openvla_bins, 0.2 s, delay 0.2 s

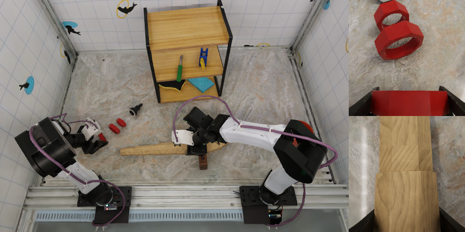R 53 124 949, -39 41 82, -2 -90 44, 54. L -307 93 1019, 61 -2 79, 56 72 -42, 61. Camera 951, -4 -49 -87

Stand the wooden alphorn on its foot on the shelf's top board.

137 112 129 149 122 122 108 130 125 118 125 131 127 145
